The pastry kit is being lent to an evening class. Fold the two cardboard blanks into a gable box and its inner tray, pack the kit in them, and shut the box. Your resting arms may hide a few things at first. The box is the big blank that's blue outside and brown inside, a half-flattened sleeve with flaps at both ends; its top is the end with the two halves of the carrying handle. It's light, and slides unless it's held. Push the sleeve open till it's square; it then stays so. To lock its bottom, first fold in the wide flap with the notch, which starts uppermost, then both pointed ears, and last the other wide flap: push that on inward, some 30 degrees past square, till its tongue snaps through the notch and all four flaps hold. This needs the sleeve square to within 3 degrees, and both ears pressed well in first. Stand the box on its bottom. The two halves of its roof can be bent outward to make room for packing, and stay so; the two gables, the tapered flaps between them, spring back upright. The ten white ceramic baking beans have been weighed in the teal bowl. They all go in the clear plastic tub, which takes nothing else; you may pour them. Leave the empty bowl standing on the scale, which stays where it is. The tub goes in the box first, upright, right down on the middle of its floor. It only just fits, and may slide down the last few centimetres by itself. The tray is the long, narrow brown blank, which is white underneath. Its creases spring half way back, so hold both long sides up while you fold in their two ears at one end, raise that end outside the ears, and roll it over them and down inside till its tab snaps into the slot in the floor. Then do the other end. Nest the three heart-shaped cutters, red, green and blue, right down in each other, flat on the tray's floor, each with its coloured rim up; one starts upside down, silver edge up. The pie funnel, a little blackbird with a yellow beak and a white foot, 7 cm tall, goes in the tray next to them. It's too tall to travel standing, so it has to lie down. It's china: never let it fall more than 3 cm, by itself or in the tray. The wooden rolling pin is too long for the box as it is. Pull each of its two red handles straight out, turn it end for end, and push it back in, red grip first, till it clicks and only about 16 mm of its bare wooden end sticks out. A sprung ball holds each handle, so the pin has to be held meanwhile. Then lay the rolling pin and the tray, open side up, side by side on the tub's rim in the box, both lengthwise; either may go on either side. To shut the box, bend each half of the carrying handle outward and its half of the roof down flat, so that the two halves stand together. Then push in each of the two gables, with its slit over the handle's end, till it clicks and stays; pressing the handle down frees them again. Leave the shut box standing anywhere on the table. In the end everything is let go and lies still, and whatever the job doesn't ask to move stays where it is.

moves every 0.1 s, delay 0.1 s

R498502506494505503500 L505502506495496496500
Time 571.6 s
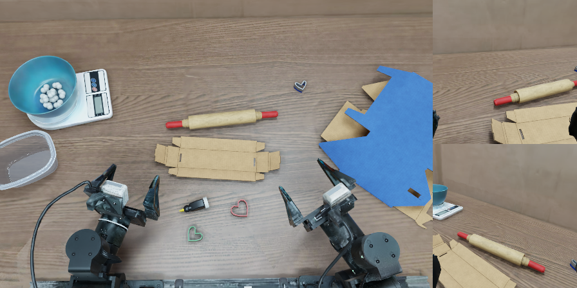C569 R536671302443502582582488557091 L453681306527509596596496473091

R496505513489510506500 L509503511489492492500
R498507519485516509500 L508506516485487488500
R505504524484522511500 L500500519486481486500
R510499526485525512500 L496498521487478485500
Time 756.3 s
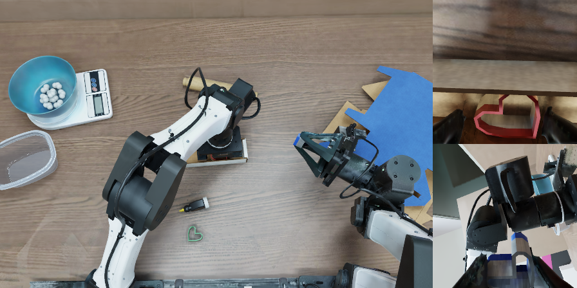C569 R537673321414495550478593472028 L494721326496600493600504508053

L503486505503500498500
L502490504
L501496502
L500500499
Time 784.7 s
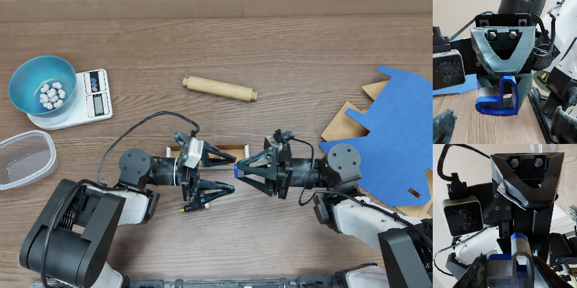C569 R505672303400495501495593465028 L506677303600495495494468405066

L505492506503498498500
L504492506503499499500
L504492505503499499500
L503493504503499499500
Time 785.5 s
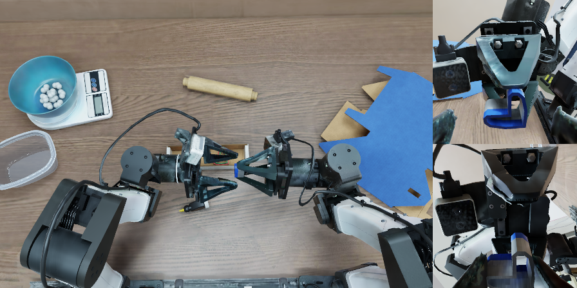C569 R505672303400495501495593465028 L508675305600495497495470405066

L500497499501500499495
L500498499500500500490
L500500500499500500490
L500499500500500500490
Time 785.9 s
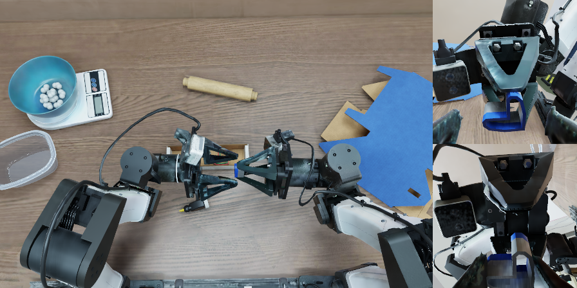C569 R505672303400495501495593465028 L508675305600494497495471404056

L500499500500500500490
L500500500500500500490
L500500500500500500490
L500500500500500500490
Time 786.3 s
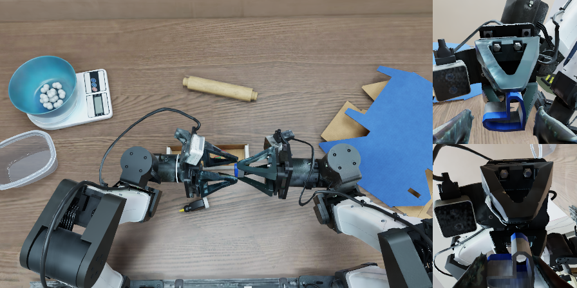C569 R505672303400495501495593465028 L508675305600494497495471404040

L500500500500500500490
L500500500500500500490
L500500500500500500490
L500500501500500500491
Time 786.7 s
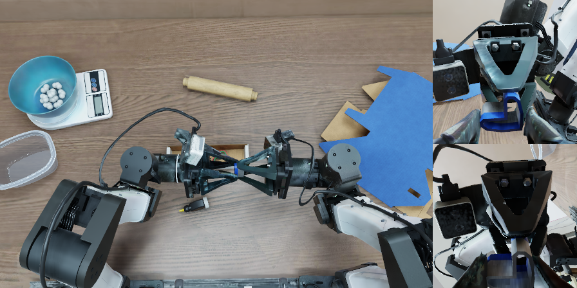C569 R505672303400495502495593465028 L508675305600494496495472404029

L500500501500500500495
L500500501500500500495
L500500500500500500495
L500500500500500500505
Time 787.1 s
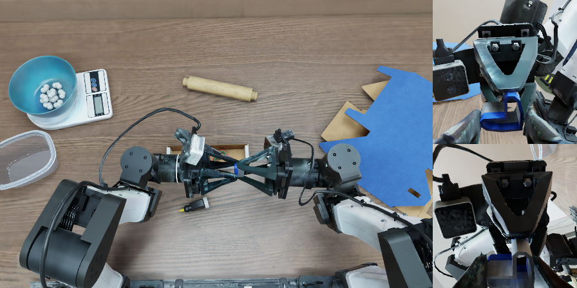C569 R505672303400495502495593465028 L508675305600494496495471404029

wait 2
R500500499500500500522
R500500499500499500522
R500500499500500500511
hold
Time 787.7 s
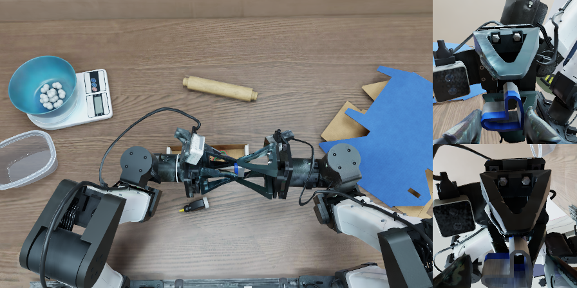C569 R505672303400495501496593465049 L508674305600494497495471404028

hold
hold
R514498501503501498500
R529497502506501497500
R535491501513501497500
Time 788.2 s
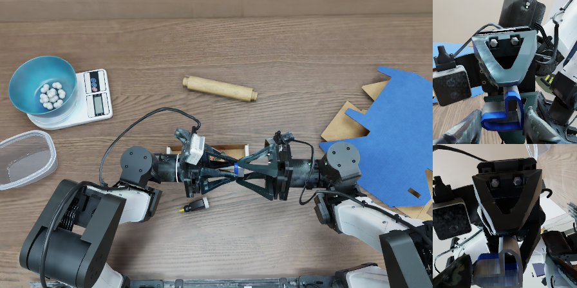C569 R507674303400498501497592460049 L508674305600494497495471404028

R528489501521499494500
R520489501528497490500
R516485503542495489500 L499503501498495505500
R516485507550495487500 L498505503496490511500
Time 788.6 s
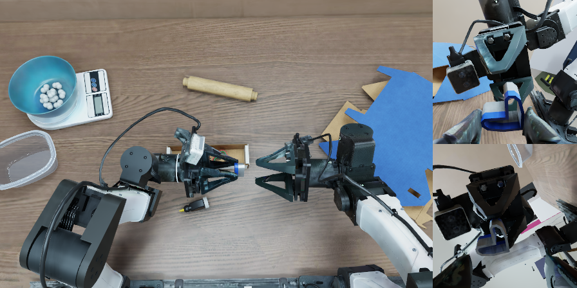C569 R515675303400507502505587452049 L508676305600495497496467406028

R516489508551495485500 L498499505502487513500
R517493511551496483500 L498496510509485513500
R517496512548496482500 L498501516509484514500
R516499511542497482500 L497504518506483515500
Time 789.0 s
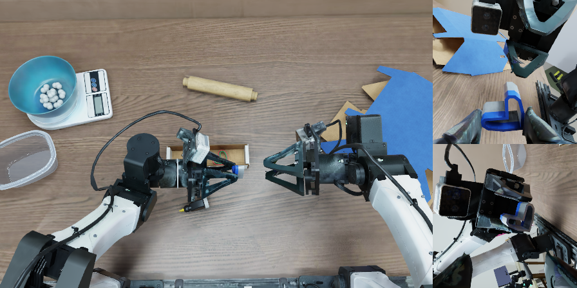C569 R519671303402520502519597483049 L506679305599513509514455412028

R516500510536498482500 L496506518503483516500
R517499508533499482500 L495506519501482517500
R517499507529499482500 L494508520499482517500
R517500506527499482500 L494510520498482518500
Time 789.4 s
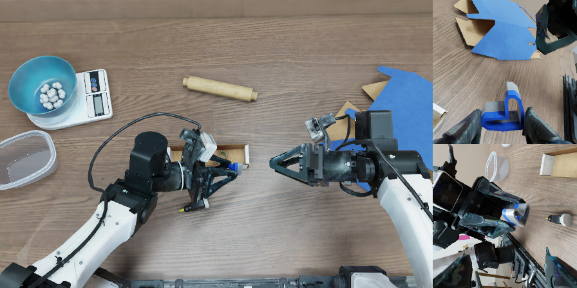C569 R523671305407535509536592515049 L505683308592532523536456418028

R517501506526499482500 L494511519496482518500
R517501505525499482500 L493510519496481518500
R517502504524499482500 L492509519496481518500
R517503504523500482500 L492510520494480517500
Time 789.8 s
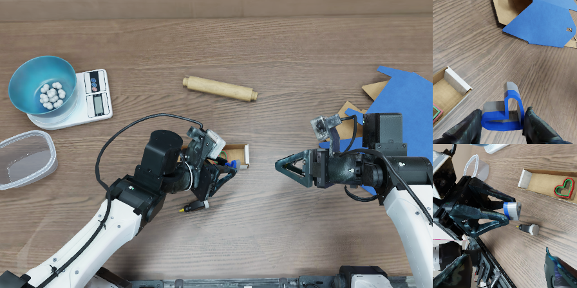C569 R527672306413547517550579536049 L503689310578553533557460428028

R517503504522500481500 L492511519494480517500
R518504505521500481500 L491514519493479517500
R518506505521500482500 L490516517492479518500
R517506505522500482500 L490515518492478518500
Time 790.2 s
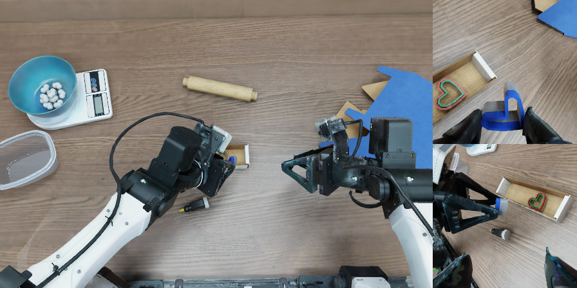C569 R531671307422556528561559552049 L501693313560570540575468442028

R517507503521500482500 L491513518492478518500
R517510502519500481500 L491513517493478517500
R518511503519500481500 L490513517493478517500
R519511504519501481500 L490514516493478517500
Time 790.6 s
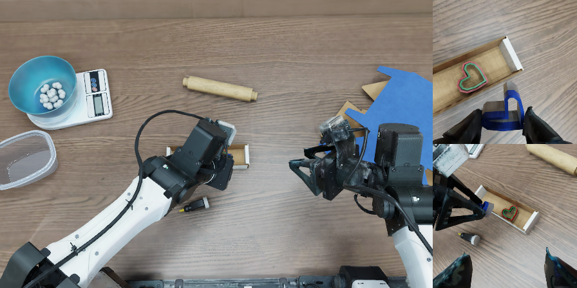C569 R535670309432560542569534563049 L498697315537584540589480459028

R519509505518501481500 L491514516494479517500
R519508506518501481500 L491514515494479517500
R514509504512501486500 L491513515494479517500
R510511501505500491500 L492514515494479517500
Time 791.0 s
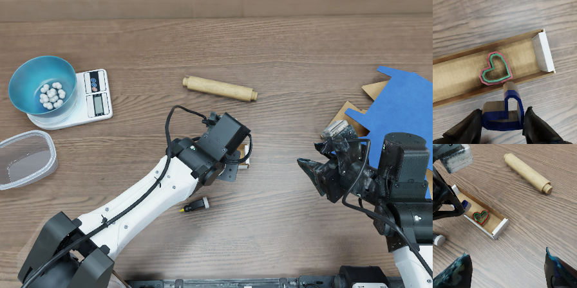C569 R540669311442560556574508567049 L496701318512593535597496477028

R506511500501500495500 L492514515495479517500
R504511500500500497500 L492515513495479517500
R503511499 L493518511496481516500
R503511499 L494519509497483514500
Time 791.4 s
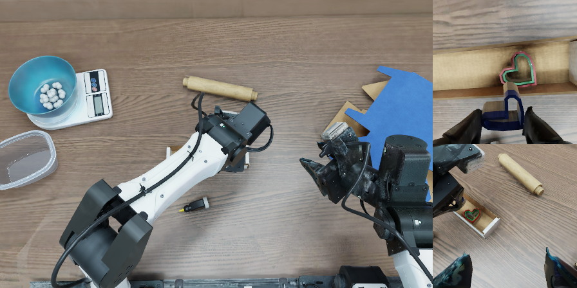C569 R541670311445560558573502568049 L494704320488596526599514494028

R502508499 L494519506497486512500
R502504500 L495516505498489509500
L497513505500492506500
L498512505501494504500
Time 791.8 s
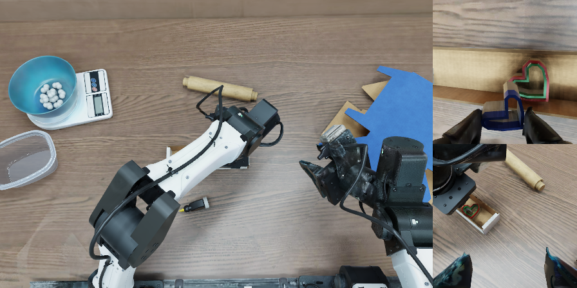C569 R541672311445561557573502568049 L493708322475595520597525504028

L499513504501495503500
L499515504501496503500
L499515503500497502500
L499512503501497502500
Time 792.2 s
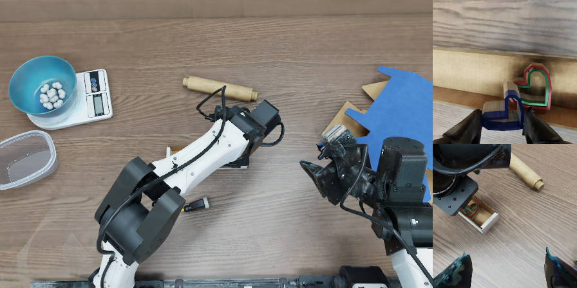C569 R542672311446561557573502568049 L492710322473594520596526508028

L498510501500498503500
L497510500500498503500
L497510500499498503500
L497510500499498503500
L497510500499498503500
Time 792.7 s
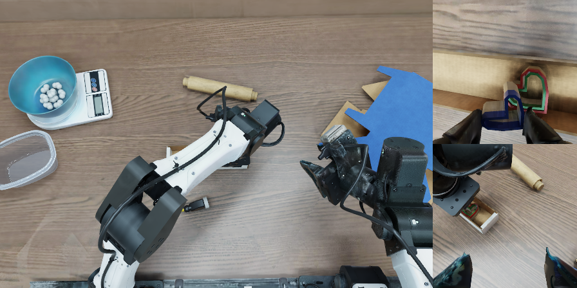C569 R542672311446561557573502568049 L493711323473594520596526508028

L498507500
L499503501
hold
hold
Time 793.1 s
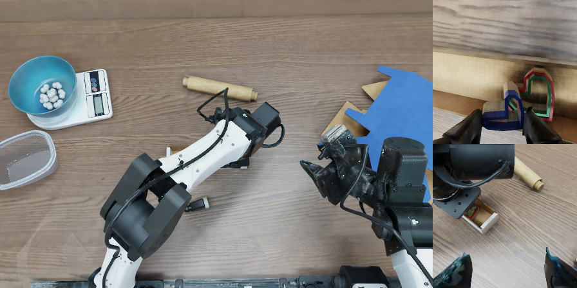C569 R542672311446561557573502568049 L492713322471594519596528510028

hold
hold
hold
hold
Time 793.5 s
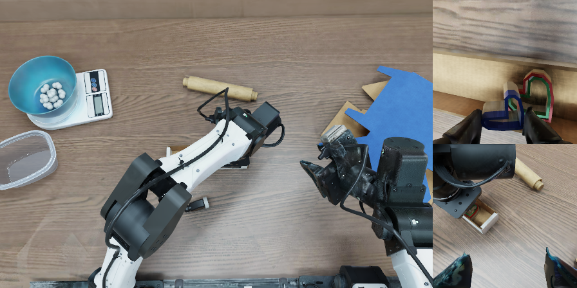C569 R542672311446561557573502568049 L492713323471594519596528510028

hold
L503502500
L505504501
L507505502
L507506502
L505504501
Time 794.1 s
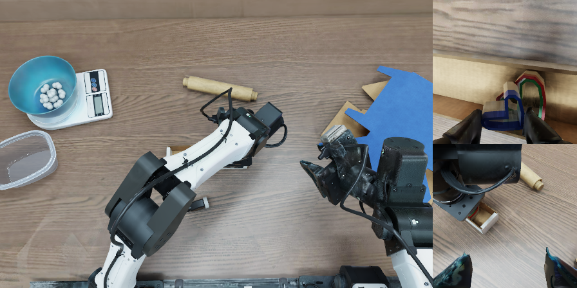C569 R542672311446561557573502568049 L494714323471594519596528509028

L502502500
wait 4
L502501500
L503504500
L502504499
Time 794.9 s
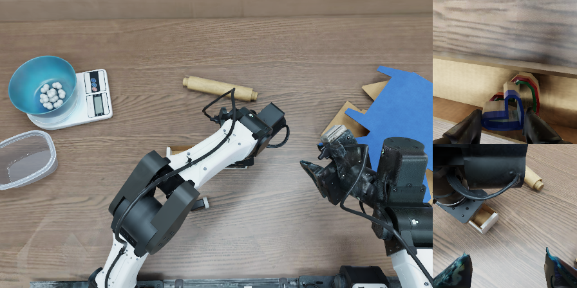C569 R542672311446561557573502568049 L495715323471594519596528510028

L501503499
hold
hold
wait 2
L502501499
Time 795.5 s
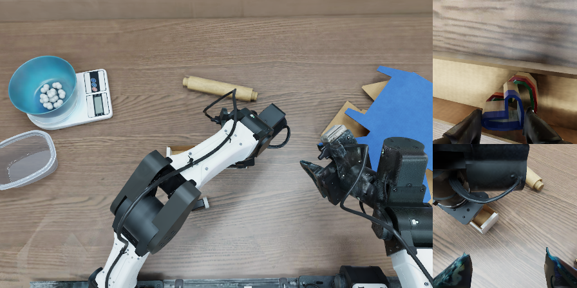C569 R542672311446561557573502568049 L495716323470594519595528510028

L503502498
L504502497
L505501497
L505501497
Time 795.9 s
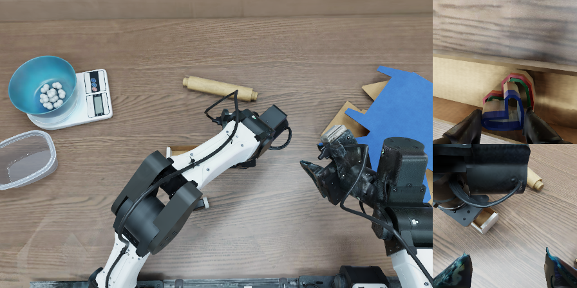C569 R542672311446561557573502568049 L496716323471594520596528510028

L505501497
L504501498
L503501499
L502501499
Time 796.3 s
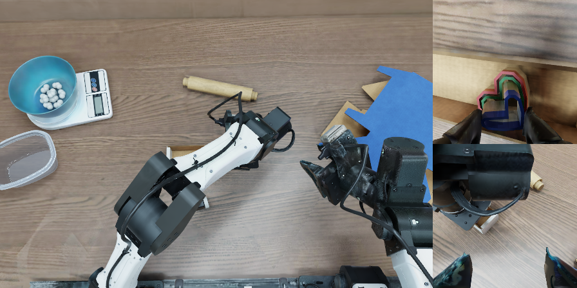C569 R542672311446561557573502568049 L498717322471594520596528510028

hold
hold
hold
L501500499500500500514
L501500500500500499511
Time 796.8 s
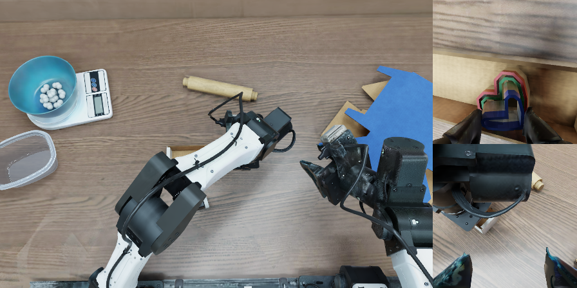C569 R542672311446561557573502568049 L498717322471594520596528510030

L500500500500500500505
hold
hold
hold
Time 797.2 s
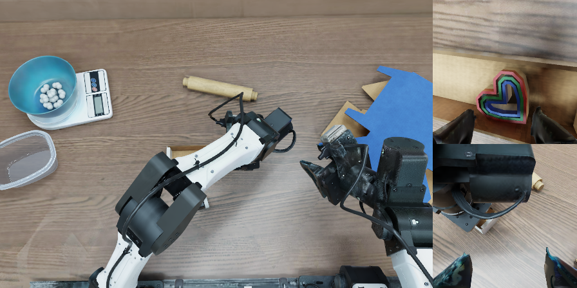C569 R542672311446561557573502568049 L498717322471594520596528510039

L502491502501500498500
L504483504502500497500
L503478503502500498500
L501475502
L499478499501500499500
L498480498500500499500
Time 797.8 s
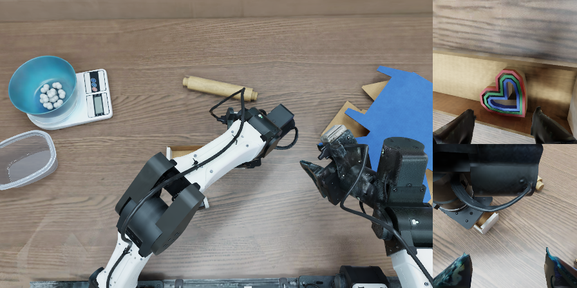C569 R542672311446561557573502568049 L499714323471594520596528510039

L498483499
L500484501
L501486501502500498500
L500487501
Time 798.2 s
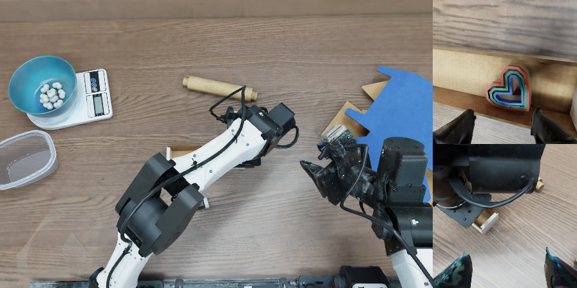C569 R542672311446561557573502568049 L498712322469593518595529509039

L500487501502500498500
L500488501502500498500
L500488501502500498500
L500489501
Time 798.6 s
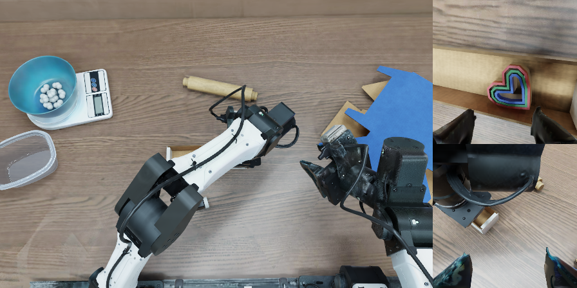C569 R542672311446561557573502568049 L498711322470593519595529510039

L500493501
L500498500
hold
hold
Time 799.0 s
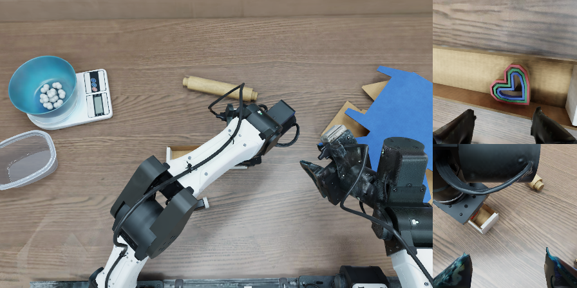C569 R542672311446561557573502568049 L498709322471594520596527510039

hold
L494498495498507499500
L488495490496514499500
L485497484493521499500
L486502484492524499500
L487508482491526500500
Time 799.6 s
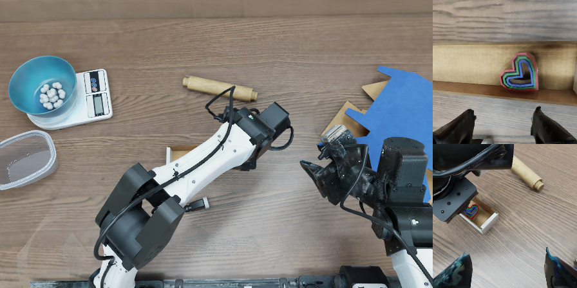C569 R542672311446561557573502568049 L496706320476595521597525497039

L487511480490528500500
L487511480490528500504
L487510481490528500500
L488510481490529500500
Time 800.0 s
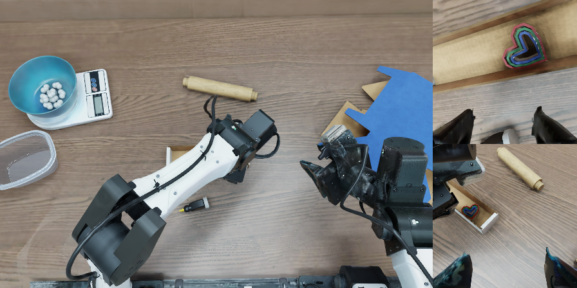C569 R542672311446561557573502568049 L492707315483597520593522471041

L489510480490529499500
L489510480491529499500
L489510480491529499500
L489511480491529499505
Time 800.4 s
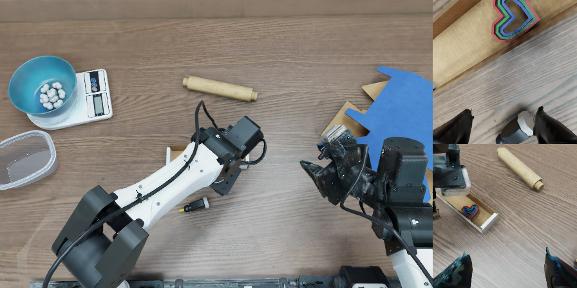C569 R542672311446561557573502568049 L489708310489598516582518446042

L489511480490529499505
L490511479490529499500
L490510480491528498500
L494510485493521498500
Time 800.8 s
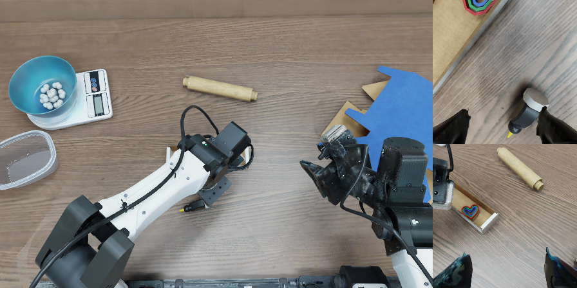C569 R542672311446561557573502568049 L486709305494599511565512425046

L494509486493519498500
L495510487493518499500
L493510486493517499500
L494509487494514499500
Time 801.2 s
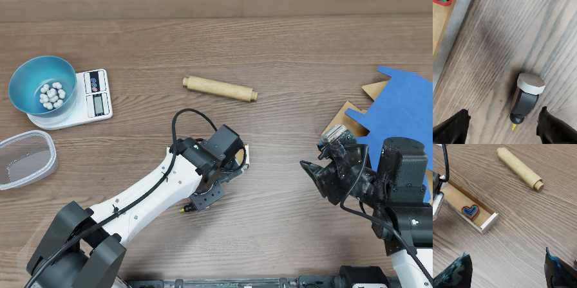C569 R542672311446561557573502568049 L485709303497600507551508414046

L495509487494515499500
L496509486493516499500
L496509485493517499500
L496509486493514499500
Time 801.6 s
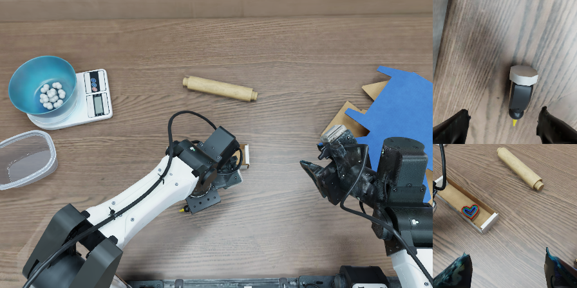C569 R542672311446561557573502568049 L484710301499600504538504408046

L496508489495510499500
L497508491496506499500
L496508492496503500500
L496508492496502500500
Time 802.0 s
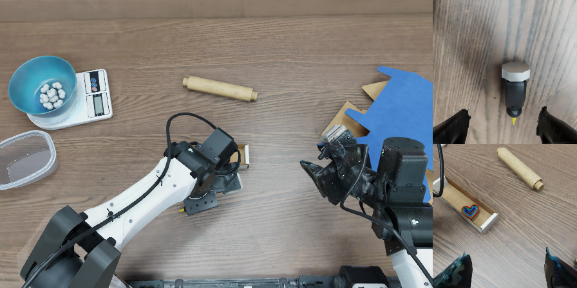C569 R542672311446561557573502568049 L484710299500600502529502404046

L496508493496501500500
L497506494497501500500
L499504497
L500503498
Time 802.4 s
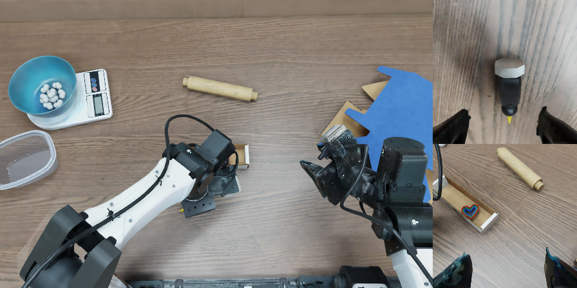C569 R542672311446561557573502568049 L483711298500600500528500404046

L500502499
hold
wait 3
L499510497499499501500
L497517494498499502500
